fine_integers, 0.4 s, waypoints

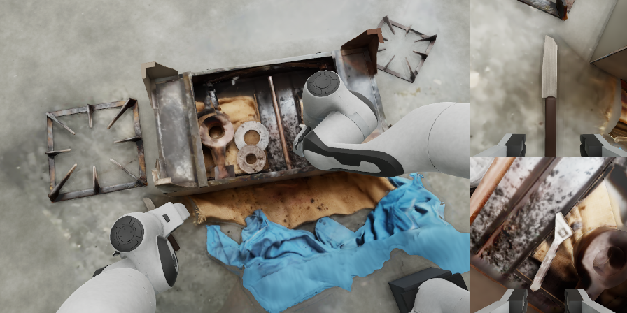R 546 -166 115, -17 -15 -97, 53 -85 4, 30. L 427 355 98, 1 -1 -100, 27 -96 1, 43. Camera 365 151 1062, 20 -7 -98, -32 -95 0
54581,-16607,11492,29113,8239,-3147,2996,42692,35510,9806,31040,4208,204,4278

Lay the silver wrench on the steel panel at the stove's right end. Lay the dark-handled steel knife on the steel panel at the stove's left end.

54581,-16607,11092,29085,8254,-3129,3063,42692,35510,9206,31074,4142,191,4262
